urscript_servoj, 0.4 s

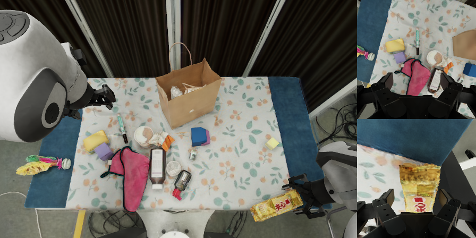R joints -4 12 -37 -150 27 127 -41, 250 -417 44, -18 49 -86, -93 -38 -2, 74. L joints 0 -27 -4 -137 1 116 -71, 431 226 358, 10 4 -99, 38 -93 0, 80. Camera 192 -31 887, 39 4 -92, 5 -100 -2
servoj([-0.0635, 0.2017, -0.6405, -2.6213, 0.4676, 2.2234, -0.7231]) # right
rq_move(32) # right
servoj([-0.0013, -0.4692, -0.0652, -2.3956, 0.0171, 2.0223, -1.2413]) # left
rq_move(16) # left

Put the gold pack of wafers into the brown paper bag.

servoj([-0.0625, 0.2386, -0.6267, -2.6337, 0.4952, 2.2779, -0.7419]) # right
rq_move(102) # right
